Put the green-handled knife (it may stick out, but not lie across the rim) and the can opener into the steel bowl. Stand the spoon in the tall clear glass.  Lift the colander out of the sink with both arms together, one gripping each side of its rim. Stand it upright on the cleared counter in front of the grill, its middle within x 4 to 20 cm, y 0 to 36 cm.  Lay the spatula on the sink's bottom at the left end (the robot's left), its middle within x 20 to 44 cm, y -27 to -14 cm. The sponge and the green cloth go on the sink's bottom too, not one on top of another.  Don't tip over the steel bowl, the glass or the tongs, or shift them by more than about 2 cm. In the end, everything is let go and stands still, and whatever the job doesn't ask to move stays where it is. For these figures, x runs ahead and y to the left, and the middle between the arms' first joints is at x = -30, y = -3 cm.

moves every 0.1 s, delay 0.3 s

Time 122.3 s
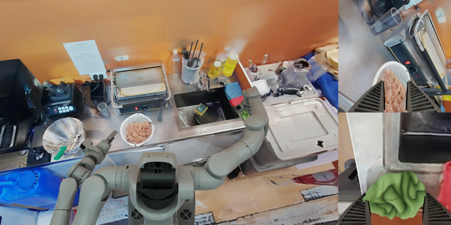C559 R660814427536593509477499597104e610710340 L427772367521557579547423543042e405704216

R502489499
R502487500
R503488501
R503493500499500500495
R501497500499500500495
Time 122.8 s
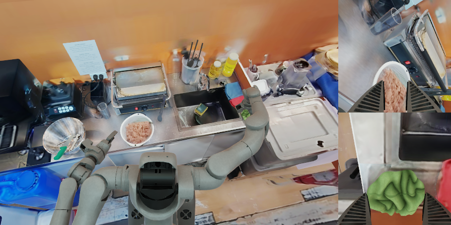C559 R660811427536593509477500597104e610709340 L427772367521557579547423543042e405704216

R497500500500499500495
R497502499500499500495
R500500499500500500495
R502499500500500500495
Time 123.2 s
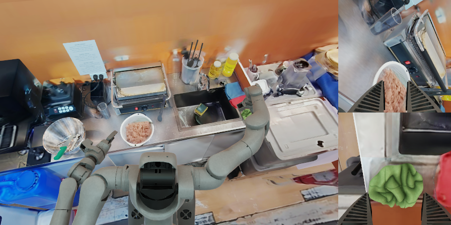C559 R661810427536593509476500597098e610709340 L427772367521557579547423543042e405704216

R501499500500500500495
R499500500500500500495
hold
hold
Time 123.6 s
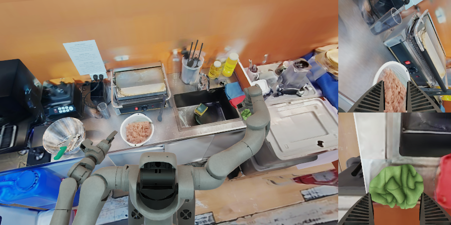C559 R661810427536593509477500597090e611708340 L427772367521557579547423543042e405704216

hold
hold
R500502500
R500505500
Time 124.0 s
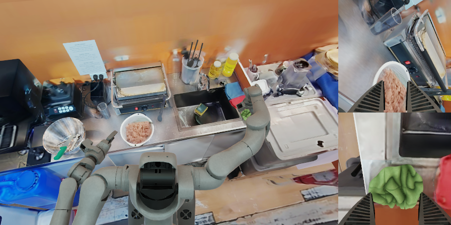C559 R661810427536593509476500597087e611709340 L427772367521557579547423543042e405704216

R500505500
R499506499
R499507499
R498507500
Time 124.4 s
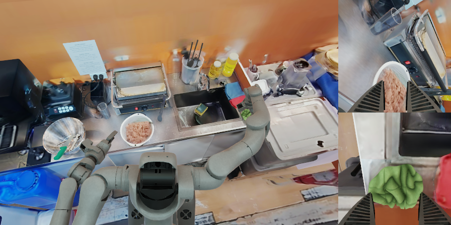C559 R661810427536593509477500597087e611709340 L427772367521557579547423543042e405704216

R498508500
R497506500
R496505499
R496504499
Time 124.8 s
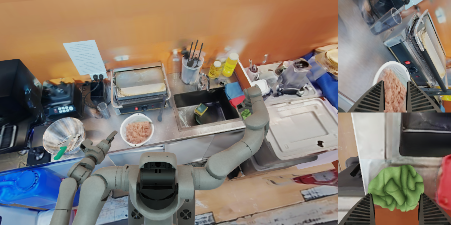C559 R662812427537593509477500597087e610710340 L427772367521557579547423543042e405704216

R496504499
R497503499
R497503499
R497503499
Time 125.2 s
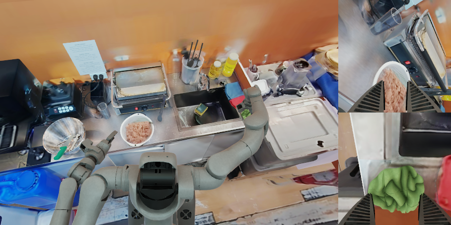C559 R662812427537593509477500597088e610710340 L427772367521557579547423543042e405704216

R497503499
R497503499
R497503499
R498503499
R498503499
R498502499
R498502499
R498502499
R498502499
R498502499
R498502499
R498501499
R498501499
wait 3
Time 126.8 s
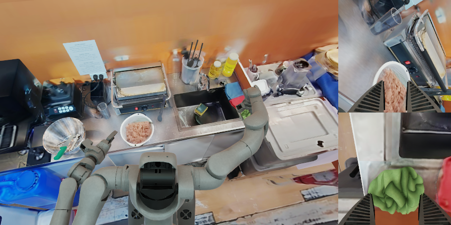C559 R661813427536593509477500597088e610710340 L427772367521557579547423543042e405704216

hold
R500503500
R500505500
R499506500499500500495
R498507499499499500495
R500500500500500500495
R500500500500500500509
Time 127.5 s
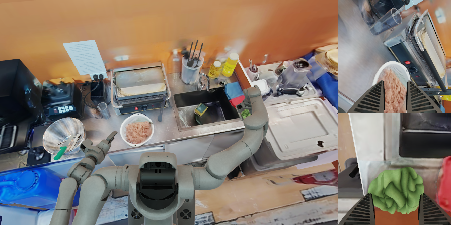C559 R662813427537593509477500597088e610710341 L427772367521557579547423543042e405704216

R499500500
R499495500
R499490500
R501491500
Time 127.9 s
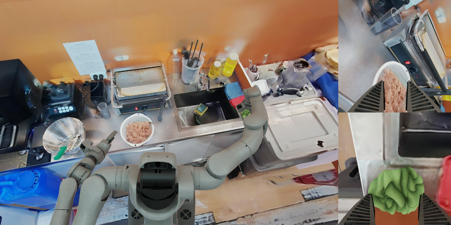C559 R662813427537593509477500597087e609710341 L427772367521557579547423543042e405704216

R503494500
R504497499
R504497499
R504497500
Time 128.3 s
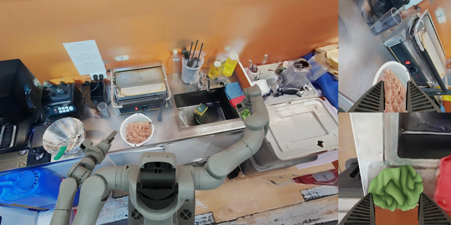C559 R660811427536593509477500597087e610709340 L427772367521557579547423543042e405704216

R504497500
R503498500
R503498500
R503498500
R501498500500499499514
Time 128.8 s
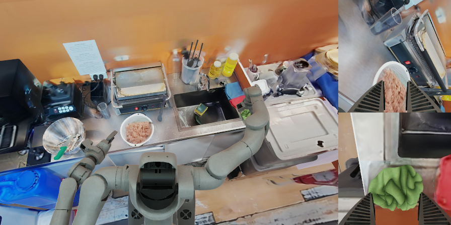C559 R661811427536593509477499597087e610709340 L427772367521557579547423543042e405704216

R500499499
R502499500
R504499501500500499493
R504499501500500499493
R502501500
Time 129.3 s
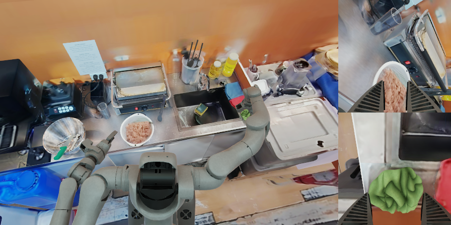C559 R660811427536593509476500597099e611709340 L427772367521557579547423543042e405704216

R501502500
R501502500
hold
hold
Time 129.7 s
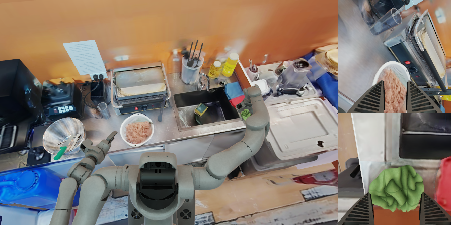C559 R660812427536593509476500597092e611709340 L427772367521557579547423543042e405704216

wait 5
R501501500
R501503500
R500504500500500500495
R499504500499500500495
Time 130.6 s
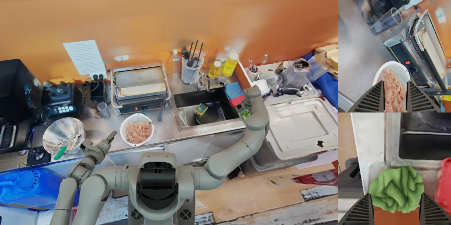C559 R661812427536593509476500597092e610710340 L427772367521557579547423543042e405704216

R499503500499500500495
R497504499500499501495
R496503499500500501495
R497502499500500501495
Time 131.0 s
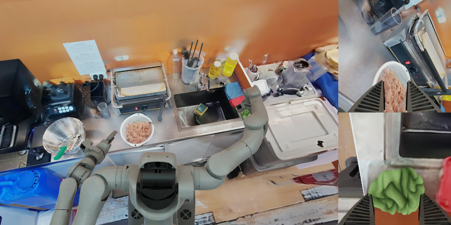C559 R662813427538592509476501597089e610710341 L427772367521557579547423543042e405704216

R497502499500500501509
R497502499
R497501499
R497501500
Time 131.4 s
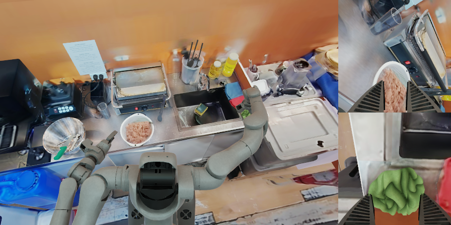C559 R662813427537592509476500597088e610711341 L427772367521557579547423543042e405704216

R497501500
R497501499
R497502499
R497501500
R497501500
R497501500
R497501500
R497501500
R497502500
R497502499500500501490
R497501499
R497501500
R497501500
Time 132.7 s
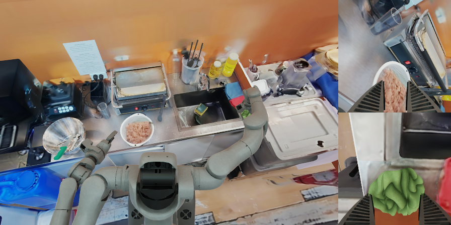C559 R662813427537592509476500597088e610711340 L427772367521557579547423543042e405704216

R497501500
R497501500
R497501500
R497501500
R497501500
R497501499
R497501499
R497501500
R497501500
R498501500
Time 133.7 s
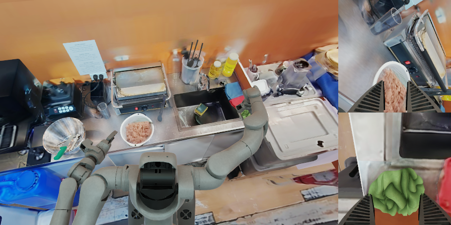C559 R662813427537592509476500597088e610711340 L427772367521557579547423543042e405704216

R497501500
R497501499
R497501499
R497501500
R497501500
